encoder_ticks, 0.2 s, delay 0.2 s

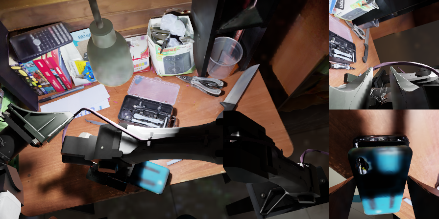R joints 72 134 115 -62 6 14, 150 121 31, 15 10 -98, 84 -53 7, 78. L joints 21 57 22 32 74 -65, 250 221 223, 60 -80 -2, -29 -24 93, 25. Camera -23 57 762, 40 -9 -91, -22 -98 0
2868,3578,3356,1339,2120,2203,78,2286,2697,2298,2408,2886,1313,25

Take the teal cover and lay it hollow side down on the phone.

2862,3603,3383,1326,2122,2199,64,2286,2697,2298,2408,2886,1313,26
